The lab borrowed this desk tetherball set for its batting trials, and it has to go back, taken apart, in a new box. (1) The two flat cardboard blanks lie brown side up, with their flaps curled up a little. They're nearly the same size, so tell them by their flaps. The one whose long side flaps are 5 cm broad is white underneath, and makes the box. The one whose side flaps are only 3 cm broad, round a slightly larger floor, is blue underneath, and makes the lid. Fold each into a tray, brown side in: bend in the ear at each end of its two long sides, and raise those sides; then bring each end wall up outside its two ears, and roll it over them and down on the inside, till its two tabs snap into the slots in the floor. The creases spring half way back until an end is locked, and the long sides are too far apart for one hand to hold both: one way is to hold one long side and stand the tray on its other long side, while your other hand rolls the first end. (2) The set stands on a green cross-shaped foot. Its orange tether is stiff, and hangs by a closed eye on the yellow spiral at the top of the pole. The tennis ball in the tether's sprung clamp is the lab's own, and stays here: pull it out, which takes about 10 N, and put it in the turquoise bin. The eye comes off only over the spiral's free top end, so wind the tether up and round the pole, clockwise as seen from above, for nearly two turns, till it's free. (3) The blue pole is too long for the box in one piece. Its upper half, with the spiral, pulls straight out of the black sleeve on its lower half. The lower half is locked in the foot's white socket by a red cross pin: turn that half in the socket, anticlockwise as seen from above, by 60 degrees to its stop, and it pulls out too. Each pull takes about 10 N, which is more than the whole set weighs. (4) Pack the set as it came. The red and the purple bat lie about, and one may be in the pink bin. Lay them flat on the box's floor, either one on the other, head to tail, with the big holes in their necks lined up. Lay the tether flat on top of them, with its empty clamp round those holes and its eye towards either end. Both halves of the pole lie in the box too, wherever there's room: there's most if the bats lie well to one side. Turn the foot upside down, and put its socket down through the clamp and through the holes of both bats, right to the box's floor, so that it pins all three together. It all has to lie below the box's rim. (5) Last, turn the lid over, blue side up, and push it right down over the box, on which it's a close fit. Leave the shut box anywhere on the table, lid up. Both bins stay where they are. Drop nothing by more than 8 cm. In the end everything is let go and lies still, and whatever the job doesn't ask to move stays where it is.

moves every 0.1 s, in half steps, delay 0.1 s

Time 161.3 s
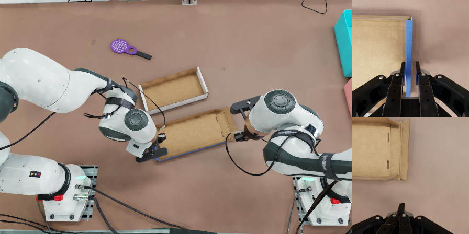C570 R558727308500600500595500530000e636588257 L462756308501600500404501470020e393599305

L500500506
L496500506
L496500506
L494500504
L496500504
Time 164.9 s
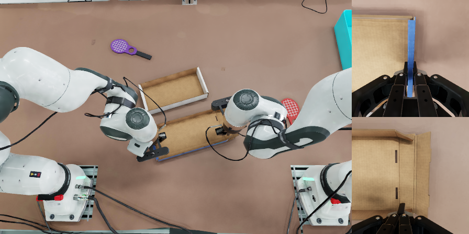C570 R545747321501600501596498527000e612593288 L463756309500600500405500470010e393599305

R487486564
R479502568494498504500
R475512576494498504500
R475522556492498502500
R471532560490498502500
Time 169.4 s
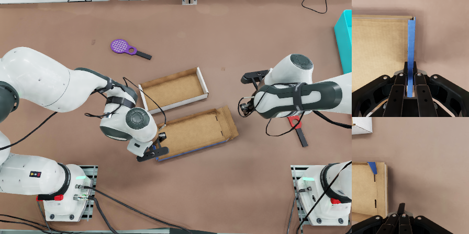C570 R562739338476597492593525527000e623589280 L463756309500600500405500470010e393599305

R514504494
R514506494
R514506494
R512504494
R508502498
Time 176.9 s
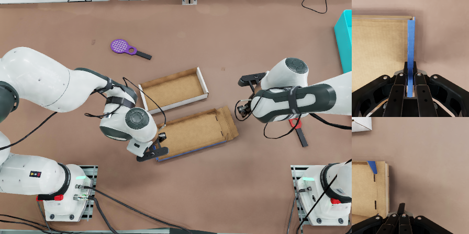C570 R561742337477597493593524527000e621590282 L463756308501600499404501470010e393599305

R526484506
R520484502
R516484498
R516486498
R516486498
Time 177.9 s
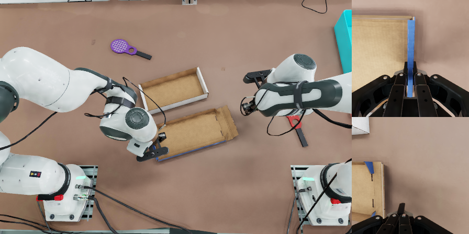C570 R564740339476597493593525527000e623589280 L463756308501600500405500470010e393599305

R498502498
R498504500
R498502502
R498502502
R496502502
R496502502
R496502502
R496502502
R496502502
R496502502
R496502502
R496502502
R496502502
R496502502
R496502502
R496514502498500506526
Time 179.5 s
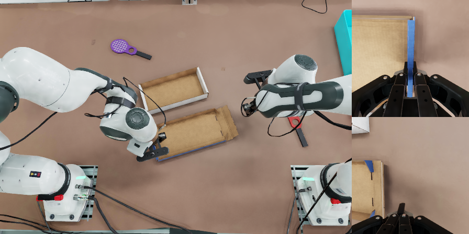C570 R565739338476597493593525528000e623589279 L463756308500600500405500470010e393599305

R496526502496498510526
R498538502496498514525
R500544506496498516512
R500558510496500518500
R498570512494500518500
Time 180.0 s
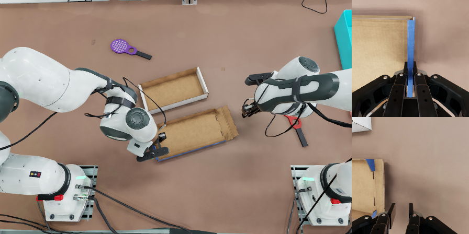C570 R564743337468594490590533527026e622590284 L463756308500600500405500470010e393599305

R492568510500500502500
R488564510504500484500
R476550502508498474500
R466536494508498472500
R456518487506498488500
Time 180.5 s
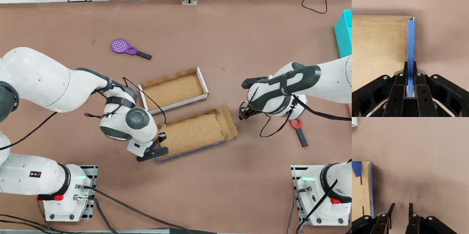C570 R562754338471595490591531527026e619594297 L463756308500600500405500470010e393599305

R452506487502500502500
R456502491500500514500
R454500493496502520500
R454502495496500522500
R452504495496498522500
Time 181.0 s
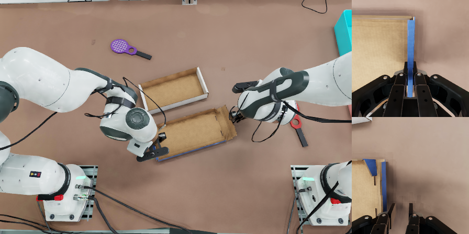C570 R553754334467594489590534527026e615596300 L463756308500600500405500470010e393599305

R452506491496498516500
R454506489496498510500
R454506487
R454504485
R464504487
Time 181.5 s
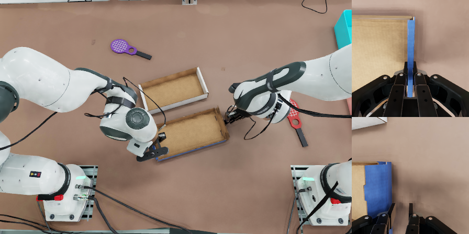C570 R546755334460591487587542526026e616598305 L462757309500600500405500470010e393599305

R476504490
R486502492498502508500
R492498494496502518500
R496494496494500526500
R500492500492498532500
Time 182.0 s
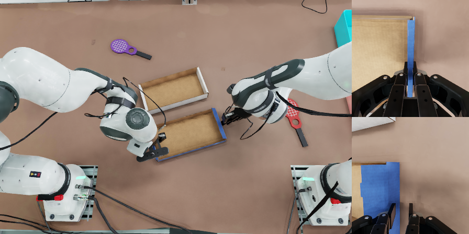C570 R543754332455588486585547525026e617599307 L462757308500600500405500470010e393599305

R500490502490498534500
R502488504489500536500
R502488500490500534500
R502488498490500534500
R504494494494498522500
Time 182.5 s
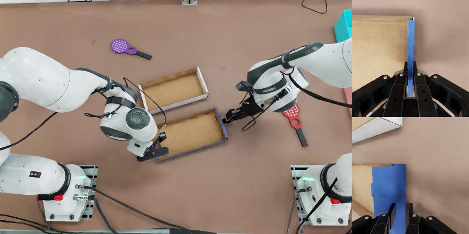C570 R543751334436575481572566521026e624600311 L463756309500600500405500470010e393599305

R506502490496498512500
R504506488
R502504486
R492506484498498506500
R482508482498498510500
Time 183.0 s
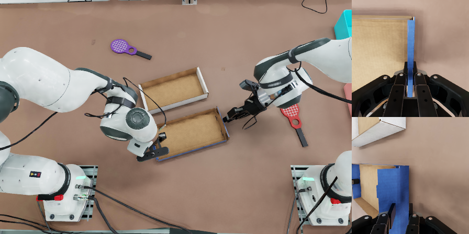C570 R543750334431569479566572519026e627601314 L463756309500600500405500470010e393599305

R476512480496498512500
R474514482496498512500
R474518484496498508500
R474520486
R478520488
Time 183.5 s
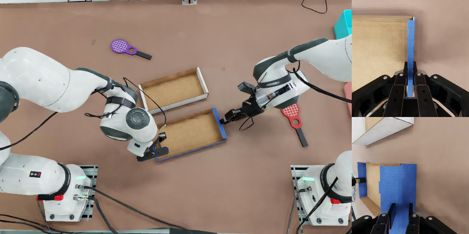C570 R539751332427564478561577519026e628603317 L463756309500600500405500470010e393599305

R480520488
R482520488
R482520488
R488520488502498492500
R488522488502498488500
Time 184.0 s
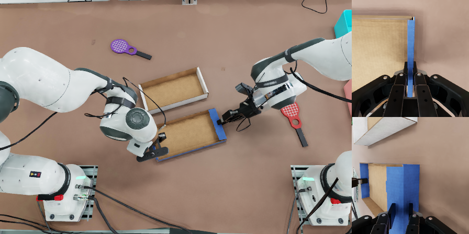C570 R536751331425563478560578518026e627605319 L462757308500600500405500470010e393599305

R490522488504498482500
R490520488506500476500 L504498500
R490518486506500468500 L504498502
R490514486509500462500 L504498502
R492510484509500460500 L506498502
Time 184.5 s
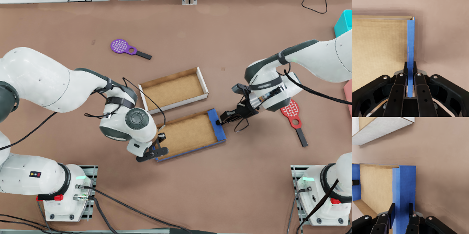C570 R535754332432570480567571520026e624605318 L462757308500600499405500470010e393599305

R492504484511498460500 L506498502
R494502482511496460500 L506498502
R494502482511496460500 L506498502
R494500484508496466500 L506498502
R494500482508496472500 L506498502
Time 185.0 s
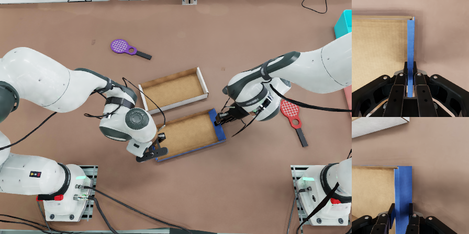C570 R535755332450586486582552523026e615603313 L462757308500600499405500470010e393599305

R496498482506496476500 L508498502
R496498482506496478500 L508498504
R496498482506496480500 L508498504
R496496482506498480500 L508498504
R496496482506498480500 L508498504
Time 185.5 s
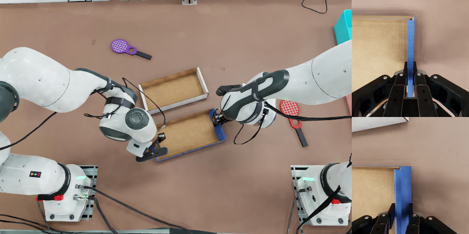C570 R534756332463592489588539526026e609601306 L462757308500600499405500470010e393599305

R496496482506498478500 L506498504
R496496482506498480500 L506498504
R496494482506498480500 L506498504
R496492482504498480500 L506498504
R496492482504498480500 L506498502
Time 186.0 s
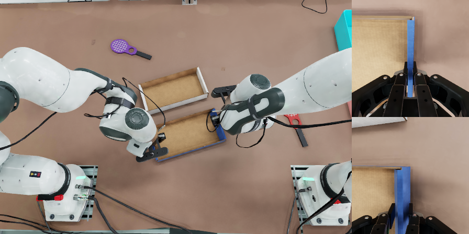C570 R535757332474596492592527527026e603601300 L462757308500600499405500470010e393599305

R494492482506498476500 L504498502
R492490484508498470500 L504498502
R492490484510498466500
R490490486513500464500
R488490488510500476500
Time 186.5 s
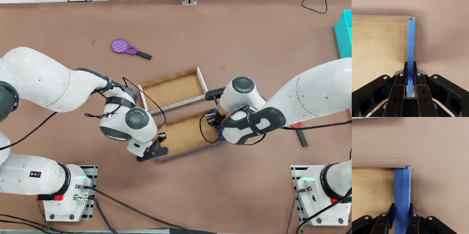C570 R536758331492600496595509529026e598601294 L463756308501600499405501470010e393599305

R484490492508500486500
R482494498506498496500
R482494500 L498500502
R482494500 L498500502
R482494500 L498500502
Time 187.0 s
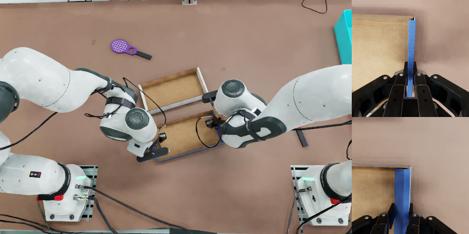C570 R536757330499600498596501529026e596601290 L463756308501600499405501470010e393599305

R482494500 L498500502
R482494500 L498500502
R488494500504500500474 L498500502
R494494502504500500474 L498500502
R500494504504500500475 L498500502
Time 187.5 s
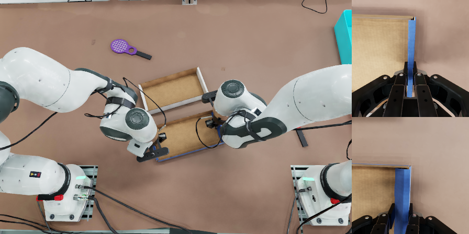C570 R537757330500600498596501529018e596601290 L463757308501600499405500470010e393599305

R498492502504498500489 L504498504
R502492502504498502490 L504498502
R502492502504498502490 L504498502
R502492502
R500492500
R500492500
R500490500
R498490500
R498490500
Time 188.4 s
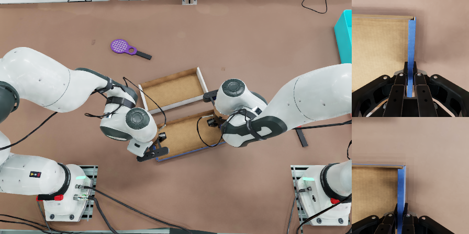C570 R538758331501600498596500528010e596601290 L463756309500600500405500470010e393599305

R498490498
R498490498
R498490496
R500490496
R498492496
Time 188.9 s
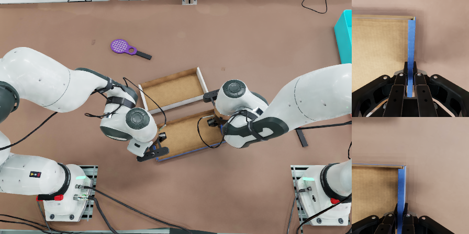C570 R538757331500600500596500529010e596600290 L463756308501600500405500470010e393599305

R498496496
hold
hold
hold
hold
R498502498500500500530 L498502500500500500530
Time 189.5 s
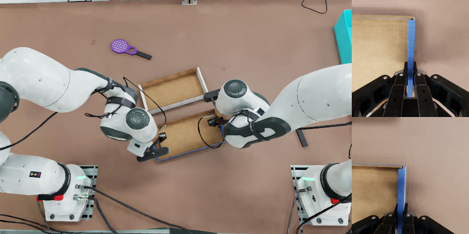C570 R538756331500600500596500530010e597600290 L463756308501600500405500470010e393599305

R498502498500500500530 L498502500500500500530
R498502498500500500530 L498502500500500500530
R506502500498502498519 L488504498500500504517
R512504506498504496506 L482508492
R514504508 L482508492
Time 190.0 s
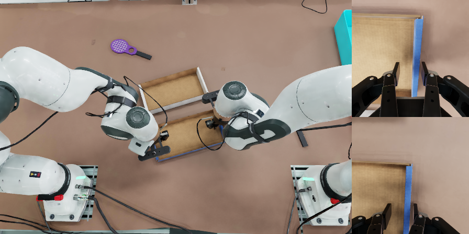C570 R536756330498600500595501531040e597600289 L465756309502600500405502470040e393599305

R512504508 L482508492
R512504506 L484508494
R506502504 L488506496
L492504498
hold
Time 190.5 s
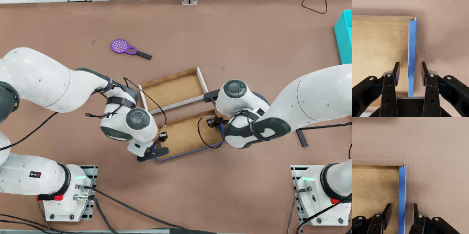C570 R538756331500600500596500529040e597600289 L463756308500600500404500471040e393599305

hold
R496486502 L500484502
R498470502 L502468500
R498456500 L500452502
R500444500 L496442510
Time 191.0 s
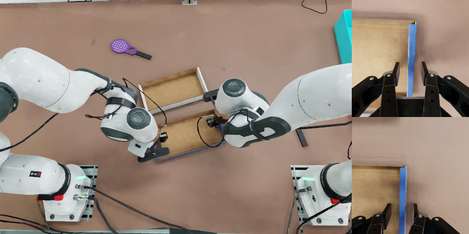C570 R538755331500600499596500529040e598599289 L464755307500600498405499469040e393598304

R502438498 L488438516506504500500
R502436496 L482440520508504500500
R520438494498500500500 L478442532510502502500
R536442495496500500500 L473444544510498504500
R550446495494500500500 L475444554508496504500e430490493
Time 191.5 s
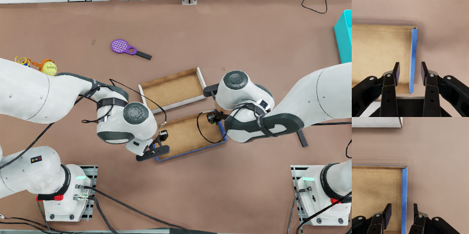C570 R538745332501600498596500528040e605595287 L464744307501600498405500469040e386593294

R558446495492498500500 L485438554
R578460495490498500500 L495448568500490496500
R592472497486498500500 L507452580496486492500
R604484497484498500500 L509460594496482490500
R580490495486498502500 L509468578498488492500
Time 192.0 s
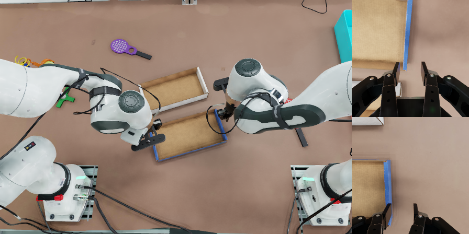C570 R549738333504600492596498527040e615591284 L458738317497600501407497462040e378591293

R576492491486500502500 L505474582500490494500
R574492487484500504500 L503476588500490494500
R584492485482500504500 L503478600500488494500
R566492487484500506500 L505478584500492496500
R568494485484502506500 L507480584500490496500
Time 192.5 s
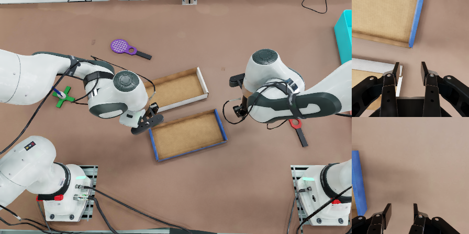C570 R566737334508598484596496527040e621590284 L456736332499600500412499452040e376592295

R570494481484502506500 L507480586500488496500
R578496477482502506500 L503482598500486498500
R560496481486502508500 L503482584502490498500
R562498479488502508500 L503482586502490498500
R568498475488500506500 L503484588500488498500
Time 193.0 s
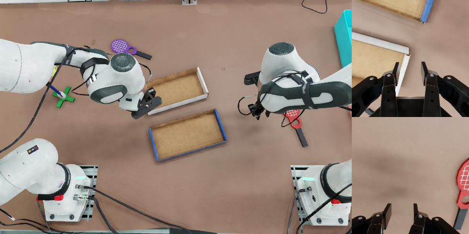C570 R581737334510596475597497525040e626589284 L453736346500600500417500444040e376594299

R580500473486500506500 L499486598500486498500
R564498479490500506500 L503488580498490498500
R568500479492498506500 L503492582498488496500
R574502477492498504500 L503498586496488496500
R584506471490498504500 L499502598496484496500
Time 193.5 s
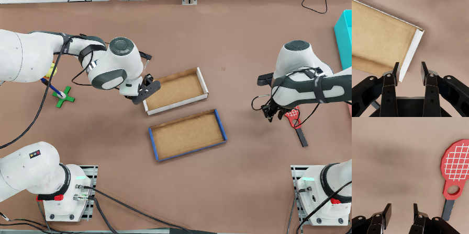C570 R594739331510594467597498523040e631589283 L451734361499600502422500437040e377596303

R568504477492498504500 L503504580496488496500e483532560
R570504475494498506500 L505508582496486496500e485536562
R572506473494496504500 L503510586498486496500
R582508469492496504500 L497508598498484498500
R562504475494498506500 L499506582498486498500
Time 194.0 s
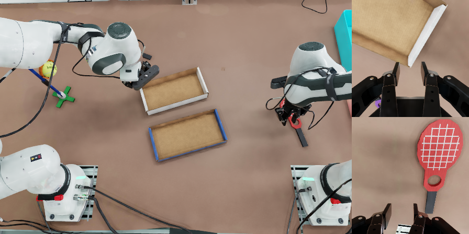C570 R608741327511591461598497522040e634589283 L448735375499600501429500430040e375600312

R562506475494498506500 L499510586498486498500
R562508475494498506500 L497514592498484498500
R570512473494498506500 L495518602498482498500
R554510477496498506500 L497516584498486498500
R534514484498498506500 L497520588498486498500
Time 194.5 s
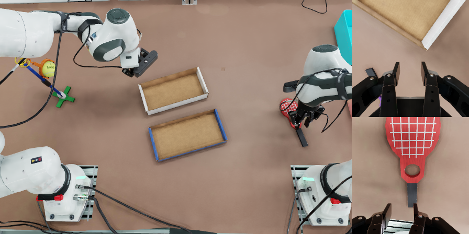C570 R622743323512589456598498521040e637589283 L446736389499600501436500423040e374605319

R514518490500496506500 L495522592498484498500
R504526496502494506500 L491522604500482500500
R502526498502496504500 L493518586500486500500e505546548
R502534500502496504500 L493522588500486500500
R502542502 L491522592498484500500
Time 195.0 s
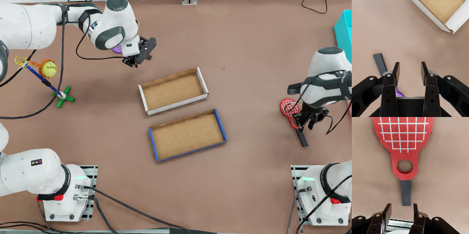C570 R625744321511588454598499521040e637589284 L444739403500600501444501417040e374612327

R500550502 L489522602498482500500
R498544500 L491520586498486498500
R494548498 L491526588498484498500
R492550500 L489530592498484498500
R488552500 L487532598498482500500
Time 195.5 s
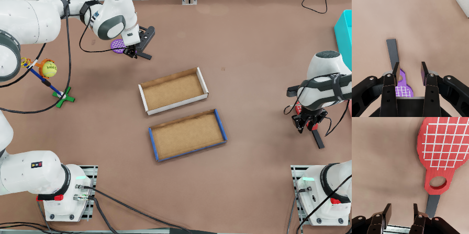C570 R626749321512588455597498522040e633590289 L442741417500600501452501412040e376619333

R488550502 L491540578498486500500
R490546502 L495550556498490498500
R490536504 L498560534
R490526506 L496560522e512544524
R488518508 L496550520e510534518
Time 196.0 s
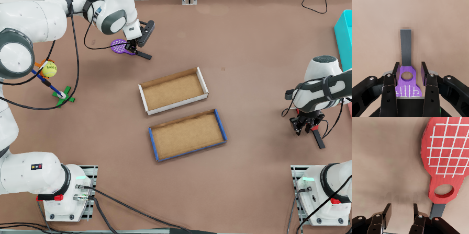C570 R627755320512588454598499522040e627592294 L440747426500600499458500409040e377628339

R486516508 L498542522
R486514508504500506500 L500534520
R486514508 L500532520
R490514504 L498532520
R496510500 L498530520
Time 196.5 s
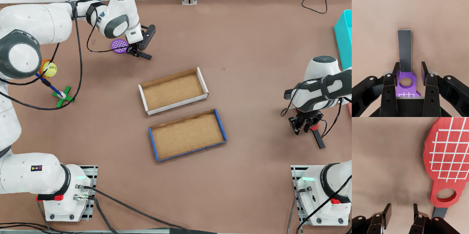C570 R625756321510589455597500522040e626592295 L440753426499600499458499409040e379631340

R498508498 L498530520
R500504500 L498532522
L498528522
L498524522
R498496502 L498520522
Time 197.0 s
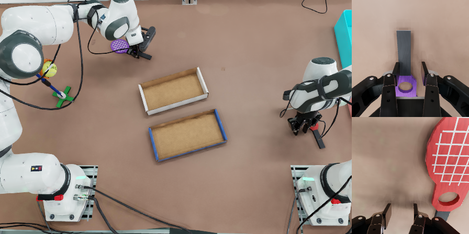C570 R625757321510589455597500523040e624593296 L440756426500600498459498409040e379632341

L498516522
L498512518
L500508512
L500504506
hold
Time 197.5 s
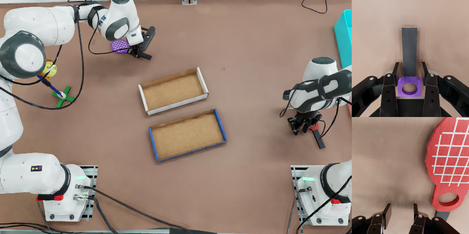C570 R625757321510589456597500523040e624593296 L440759428500600500459500409040e379635343

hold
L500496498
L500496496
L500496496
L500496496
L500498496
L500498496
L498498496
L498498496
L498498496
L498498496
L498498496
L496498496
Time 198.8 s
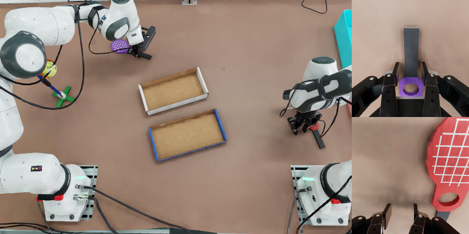C570 R625757322510589456597501523040e625593296 L440759429501600500459500409040e379635343

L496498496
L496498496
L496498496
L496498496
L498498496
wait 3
